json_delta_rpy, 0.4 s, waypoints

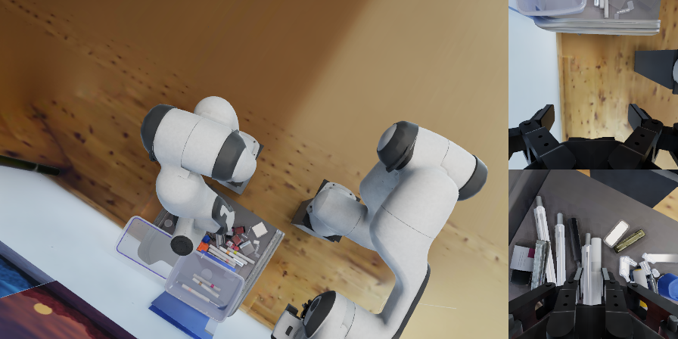R 237 -219 26, -25 -12 -96, -41 91 0, 20. L 340 224 318, 4 1 -100, -100 4 -4, 85. Camera 139 -35 1259, -14 -8 -99, -49 87 0

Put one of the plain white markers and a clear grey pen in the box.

{"right": {"position": {"x": 36.6, "y": 25.3, "z": 112.5}, "rotation": {"roll": -0.3, "pitch": 0.1, "yaw": 12.9}, "grip": 0.00}}
